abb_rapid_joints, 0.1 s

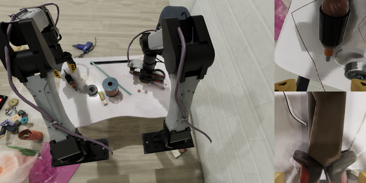R joints 5 122 70 -39 1 -66, 353 -144 15, -1 0 -100, 94 -33 -1, 67. L joints 12 142 117 -93 -2 -22, 353 256 89, -46 -6 -89, 50 -84 -20, 51. Camera -22 -4 650, 40 -11 -91, -13 -99 7
T_ROB_R: MoveAbsJ [5.1,121.8,69.9,-39.3,0.6,-65.7], vmax, fine, tool0;
T_ROB_R: g_MoveTo 66.9;
T_ROB_L: MoveAbsJ [12.0,141.8,117.0,-93.1,-1.8,-21.8], vmax, fine, tool0;
T_ROB_L: g_MoveTo 50.6;

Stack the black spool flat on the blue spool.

T_ROB_R: MoveAbsJ [5.0,121.6,69.7,-39.1,0.7,-65.7], vmax, fine, tool0;
T_ROB_R: g_MoveTo 66.4;
T_ROB_L: MoveAbsJ [11.6,132.0,104.0,-83.8,3.5,-33.6], vmax, fine, tool0;
T_ROB_L: g_MoveTo 51.7;
